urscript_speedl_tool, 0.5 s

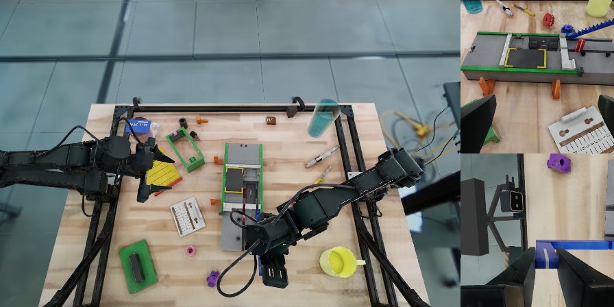R 82 736 30, -30 86 -41, 3 44 90, 16. L -188 741 272, 85 53 1, 2 0 -100, 80. Camera 937, -1 91 42, 100 1 0

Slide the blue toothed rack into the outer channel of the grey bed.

speedl(in_tool([-0.004, 0.006, 0.012, 0.00, 0.00, 0.00]), a=5) # right
rq_move(255) # right
speedl(in_tool([0.000, 0.000, 0.000, 0.00, 0.00, 0.00]), a=5) # left
rq_move(0) # left
